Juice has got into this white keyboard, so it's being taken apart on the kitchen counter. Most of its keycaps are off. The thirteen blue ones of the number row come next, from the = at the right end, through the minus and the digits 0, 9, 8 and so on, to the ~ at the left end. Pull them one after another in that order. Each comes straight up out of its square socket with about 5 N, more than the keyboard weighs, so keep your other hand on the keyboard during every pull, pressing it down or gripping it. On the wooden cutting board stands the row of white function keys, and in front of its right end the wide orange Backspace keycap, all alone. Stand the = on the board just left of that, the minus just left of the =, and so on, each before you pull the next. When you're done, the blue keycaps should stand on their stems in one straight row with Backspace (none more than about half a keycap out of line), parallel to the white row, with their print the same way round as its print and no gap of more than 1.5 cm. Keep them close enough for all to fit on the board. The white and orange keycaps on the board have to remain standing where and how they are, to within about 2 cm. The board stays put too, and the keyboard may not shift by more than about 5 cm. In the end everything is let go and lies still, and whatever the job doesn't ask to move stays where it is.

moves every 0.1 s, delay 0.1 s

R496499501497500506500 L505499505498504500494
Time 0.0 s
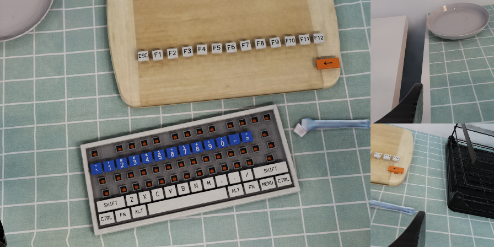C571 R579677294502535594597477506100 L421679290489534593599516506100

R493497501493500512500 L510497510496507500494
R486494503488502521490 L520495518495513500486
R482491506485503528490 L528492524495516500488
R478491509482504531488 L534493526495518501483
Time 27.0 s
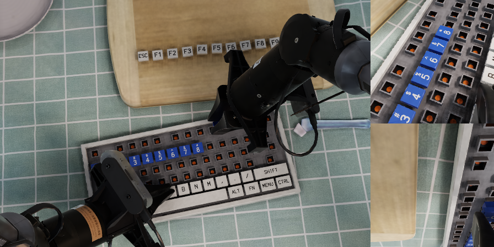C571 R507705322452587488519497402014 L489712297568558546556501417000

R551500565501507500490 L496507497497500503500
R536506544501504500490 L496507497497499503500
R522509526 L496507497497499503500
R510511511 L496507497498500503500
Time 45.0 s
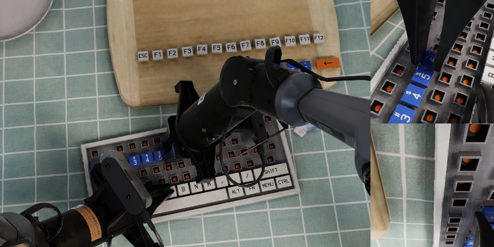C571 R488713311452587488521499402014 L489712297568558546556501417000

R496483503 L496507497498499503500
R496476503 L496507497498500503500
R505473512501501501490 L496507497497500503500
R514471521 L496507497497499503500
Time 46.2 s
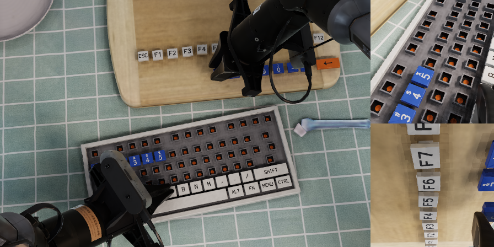C571 R506708341451587492510497401014 L489712297568558546556501417000

R501506503 L496507497498500503500
R500501504 L496507497498500503500
R500499505 L496507497497499503500
R500498505 L497507497497499503500
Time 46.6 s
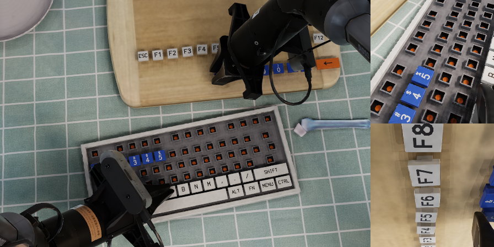C571 R506710341452587491512496401014 L489712297568558546556501417000

R500498505 L497507497498500503500
R500498505 L496507497498500503500
R500498505 L496507497498500503500
R500498504 L496507497497499503500
R501499503 L497507497497499503500
R501499502 L497507497497500503500
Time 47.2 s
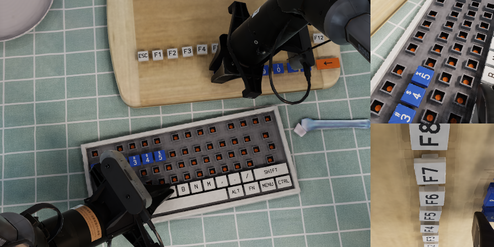C571 R506710341452587492512497401014 L489712297568558546556501417000

L496507497498500503500
L496507497498500503500
L497507497498500503500
L496507497497499503500
R500499500500500500517 L496507497497500503500
R500499500500500500517 L496507497497500503500
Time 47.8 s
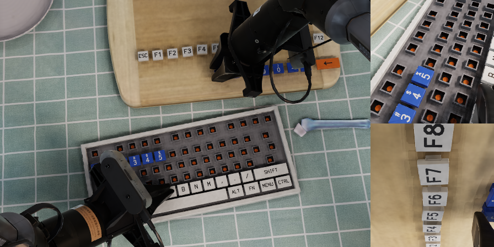C571 R506710342452587492511497401015 L489712297568558546556501417000

R500493500500500500512 L496507497498500503500
R500487500 L496507497498500504500
R490485485500499500515 L497507497498500503500
R480485470499497500515 L497507497497499503500
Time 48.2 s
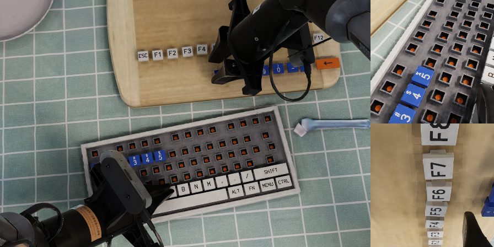C571 R506709342451587493511498401032 L489712297568558546556501417000

R462491444499495499507 L497507497497499503500
R446497424499493499500 L496507497498500503500
R445502423499493499500 L496507497498500503500
R450504431499494500500 L496507497498500503500
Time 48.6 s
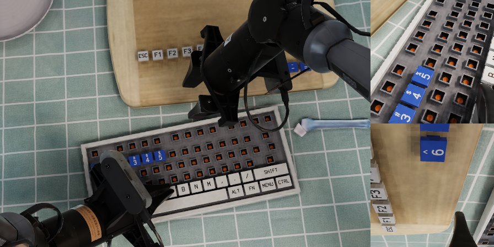C571 R494706325452587490518498402043 L489712297568558546556501417000

R468508455 L497507497497500503500
R484510475 L497507497497500503500
R495513489 L496507497498499503500
R499516494 L496507497498500503500
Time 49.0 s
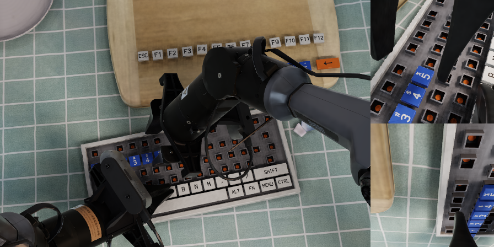C571 R484708311452587488522498402043 L489712297568558546556501417000

R501517494 L497507497498500503500
R501517493 L497507497497500503500
R502512493 L496507497497500503500
R501508493 L496507497498500503500
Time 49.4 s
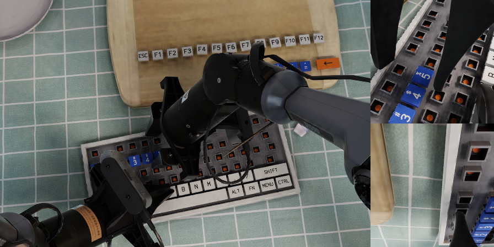C571 R483711312452587489520499402043 L489712297568558546556501417000

R502506493 L497507497498500503500
R502506493 L497507497498500503500
R502506493 L497507497497500503500
R502506493 L497507497497500503500
R501505495 L496507497498500503500
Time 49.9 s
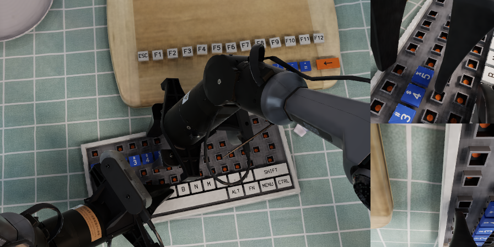C571 R484712311452587489520498402043 L489712297568558546556501417000

R500503496 L496507497498500503500
R500501498 L497507497498500503500
L497507497497500503500
L497507497497500503500
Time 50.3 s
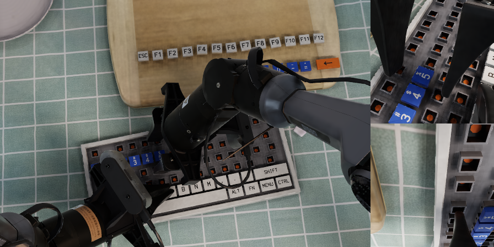C571 R484713310453587488521497402043 L489712297568558546556501417000

L496507497497500503500
L496507497498500503500
R500500500500500500460 L496507497498500503500
R500500500500500500460 L497507497498500503500
R500500500500500500472 L497507497497500503500
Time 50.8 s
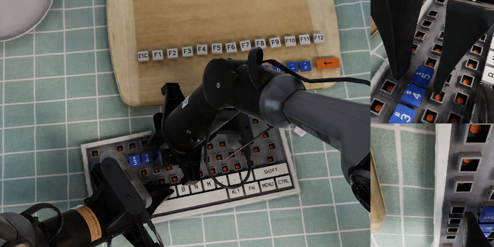C571 R484713310453587488521497402021 L489712297568558546556501417000

R500500500500500500487 L497507497497500503500
R500500500500500500487 L496507497498500503500
R500500500500500500487 L496507497498500503500
R498495501 L497507497498500503500
R496490503 L497507497497500503500
R497483503 L497507497497500503500
R496476503 L496507497497499503500
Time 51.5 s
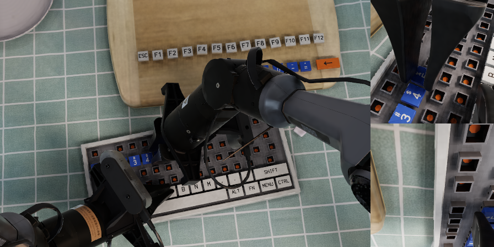C571 R484713310453588488521497402014 L489712297568558546556501417000

R505473513501501501490 L496507497498500503500
R513471522 L497507497498500503500
R527473547501504503490 L497507497498500504500
R540480569502506502490 L497507497497500503500
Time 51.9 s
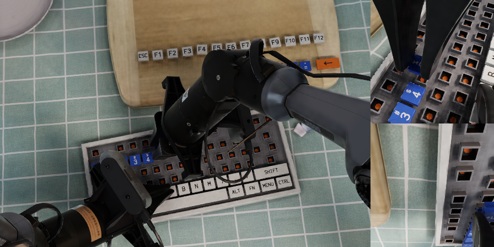C571 R485709313453588487520496402014 L489712297568557546556501417000

R544490574502506501490 L496507497497500503500
R543499569501505499490 L497507497497500503500
R530505546 L497507497498500504500
R519509527 L496507497498500504500
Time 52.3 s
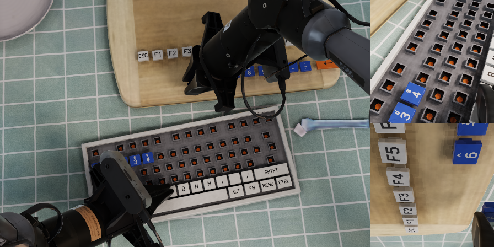C571 R498706337451587493511498401014 L489712297568557546556501417000

R509511511 L497507497498500504500
R504511504 L496507497497499503500
R502506503 L496507497497500503500
R501501504 L496507497497500503500
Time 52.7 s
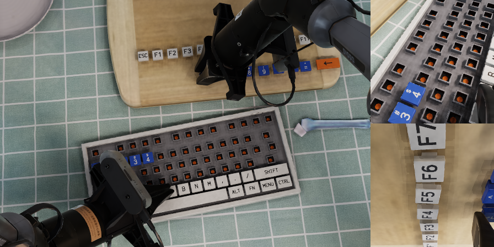C571 R501710340452587492512497401014 L489712297568557546556501417000

R501499504 L497507497498500504500
R501499504 L497507497498500504500
R501499504 L497507497498500504500
R501499504 L496507497497499503500
R501498504 L496507498497499503500
R501499503 L496507498497499503500
R501499503 L496507497498500504500
R500499502 L497507497498500504500
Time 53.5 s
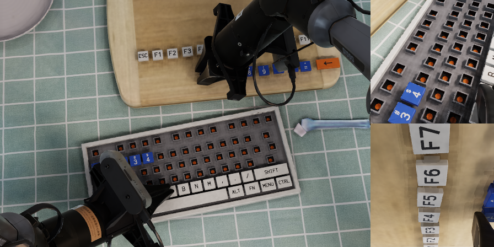C571 R501711341452587492512497401014 L489712297568557546556501417000

L497507497498500504500
L496507497497500503500
L496507497497500503500
L497507497497500503500
R500499500500501500517 L496507497498500504500
R500499500500501500517 L497507497498500504500
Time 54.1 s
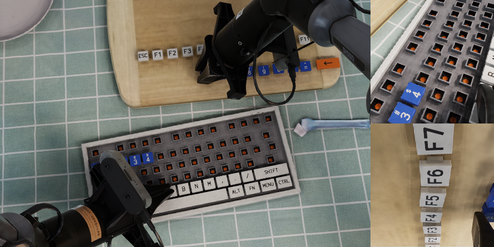C571 R501710341452587492512497401015 L489712297568557546556501417000

R500493500500501500512 L497507497498500504500
R500486500 L496507497497500503500
R490484486500499500515 L496507497497500503500
R480483471500497500515 L497507497497500503500
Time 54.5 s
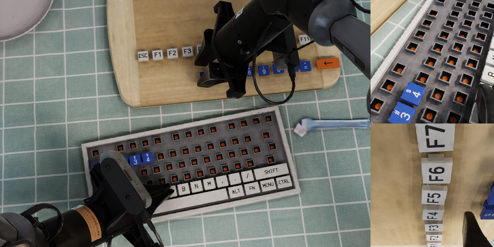C571 R501709342452587493511498401032 L489712297568557546556501417000

R463489444500494500507 L497507497498500504500
R448496424499492499500 L496507497498500504500
R447501423499493500500 L497507497498500504500
R452503430499495500500 L496507497497500503500
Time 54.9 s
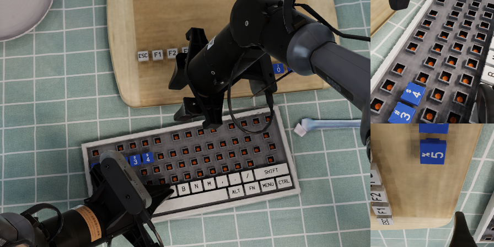C571 R489706325453587490518498402043 L489712297568557546556501417000

R469506454 L496507497497500503500
R484509475 L497507497497500503500
R495512490 L497507497498500504500
R499515494 L496507497498500504500
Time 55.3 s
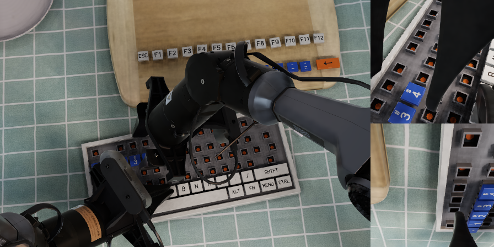C571 R479708310453587488521498402043 L489712297568557546556501417000

R501517494 L497507497498500504500
R501516494 L496507497497500503500
R501511494 L496507497497500503500
R501507494 L497507497497500503500
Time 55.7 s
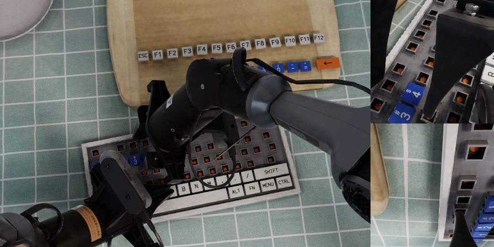C571 R479711310452587489520498402043 L489712297568557546556501417000

R502506494 L497507497498500504500
R502505494 L497507497498500504500
R502504495 L497507497498500504500
R501503496 L496507497497500503500
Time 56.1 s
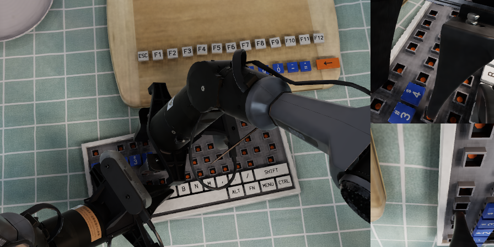C571 R479712310453587488520498402043 L489712297568557546556501417000

R500501498 L496507497497500503500
L497507497497500503500
L496507497498500504500
L497507497498500504500
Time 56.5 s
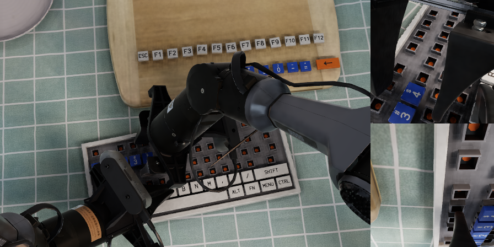C571 R479713309453587488520497402043 L489712297568557546556501417000

L497507497498500504500
L496507497497500503500
L496507497497500503500
L497507497497500503500
R500500500500499500460 L497507497498500504500
R500500500500499500460 L497507497498500504500
R500500500500499500472 L497507497498500504500
R500499501501500500487 L496507497497500503500
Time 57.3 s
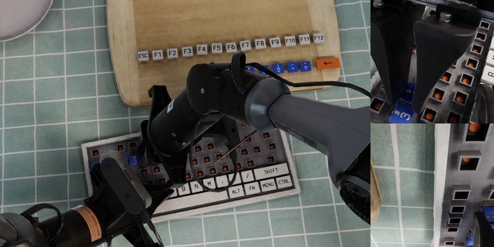C571 R479713309453587488520498402014 L489712297568557546556501417000

R500499501501500500487 L496507497497500503500
R500500500500500500487 L497507497497500503500
R498495501 L496507497498500504500
R496490503 L496507497498500504500
R496482503 L497507497498500504500
R496475503 L497507497497500503500
R504473513 L496507497497500503500
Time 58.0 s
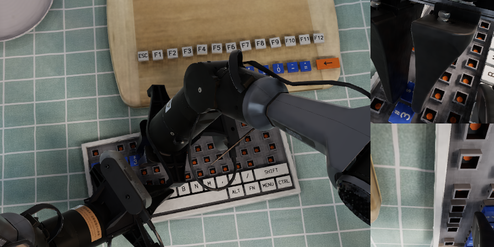C571 R479712309455588487521497402014 L489712297568557546556501417000

R512472522501502502490 L497507497497500503500
R527479546501504502490 L501497500498500504500
R538489566501507501490 L505487502498500504500
R542495574501507500490 L501481501498500503500
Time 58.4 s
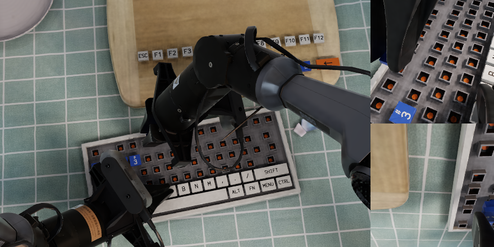C571 R483705318452587489518497402014 L488712297566560546556501417000

R541501570500506499490 L499475501
R529506546500503499490 L485476498501501497500
R519510526 L474476497503501494500
R509512511 L472480498506502492500
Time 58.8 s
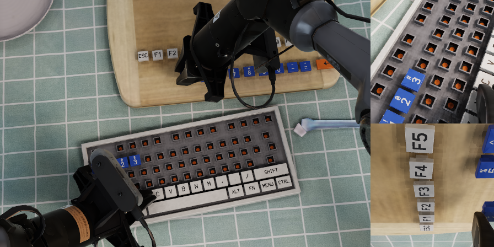C571 R494706339452587493510498401014 L480712294559569542558500419000

R503512503 L475485498507503491500
R501507501 L491483502508503491500
R500502502 L504483504507504492500
R500500502 L511483508507504493500
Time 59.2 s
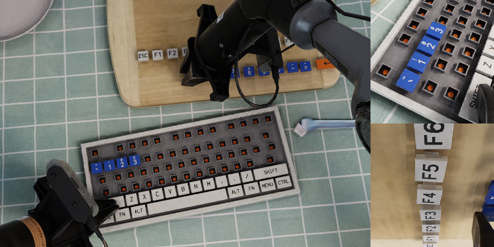C571 R495710340453588492513497401014 L469712291559569542559498419000

R500500502 L513482509507503493500
R500499502 L513482509507502493500
R500499502 L513483510507502493500
R500499502 L512483510507502494500
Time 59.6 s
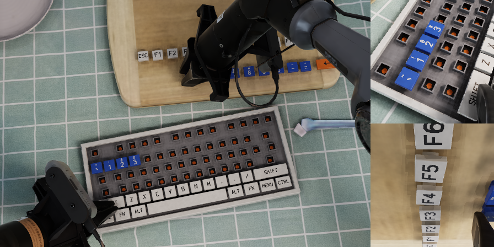C571 R495710340452588492513497401014 L469712291560568542558498419000

R501499502 L510486508506502495500
R501500502 L507490506504501497500
R501500502 L504494503503501498500
L502497502
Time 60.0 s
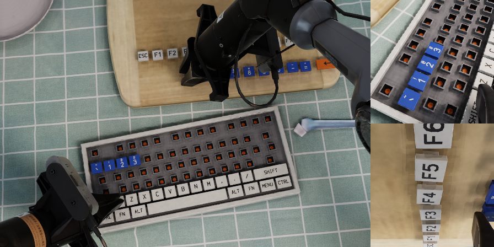C571 R495710340452587492512497401014 L471709293564563544557500418000

hold
hold
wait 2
R500499500500501500517 L499502501
R500499500500501500517 L498503502
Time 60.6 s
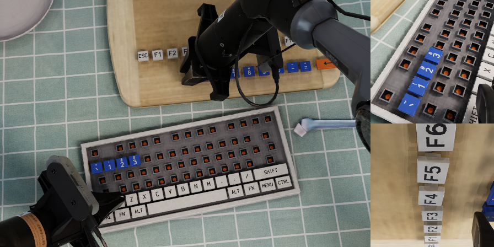C571 R495710340452587492512497401015 L472708293565562544557500418000

R500493500500500500512 L499506502
R500487500 L499510501
R490484486500499500515 L498511500
R481483471500498500515 L497511500
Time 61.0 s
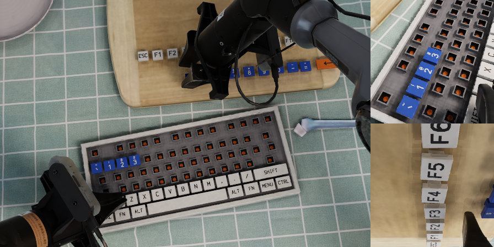C571 R495709341452587493511498401032 L472709293565562544555501416000

R465488444500495500507 L494511499
R451494424500493499500 L493513497
R450500423500493500500 L491514495498498501500
R454502430499494500500 L491514494498498501500
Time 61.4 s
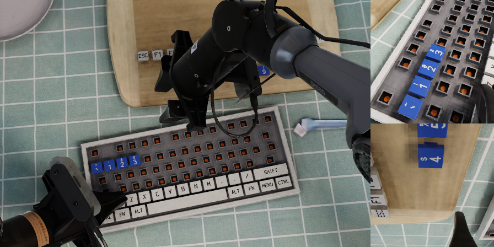C571 R484706324453588490517498402043 L472712294566561544555502416000

R470505454500497500500 L492511494498498501500
R485508475 L492511494496498502500
R495510490 L492511494495498503500
R498512496 L492511494495498504500
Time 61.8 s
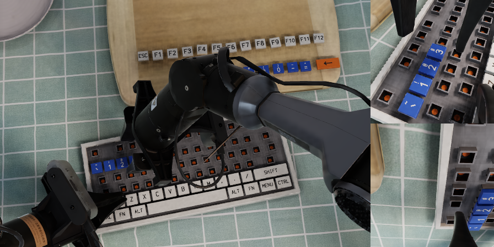C571 R475708309453588488521498402043 L472712294568558546555502417000

R499513496 L493511494495498504500
R501514495 L493511493495498504500
R501511494 L493510494495499504500
R501507494 L493510494495499503500
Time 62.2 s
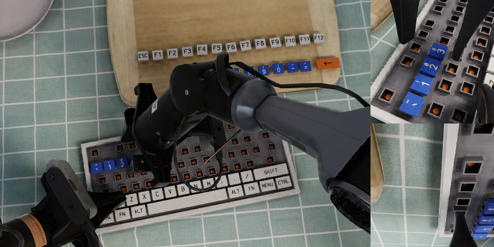C571 R474711309453587489520499402043 L472712295567558546556502417000

R501504495 L495509495496499503500
R501503495 L495508495497500503500
R501503495 L495508495496500503500
R501503494 L495508495496500503500
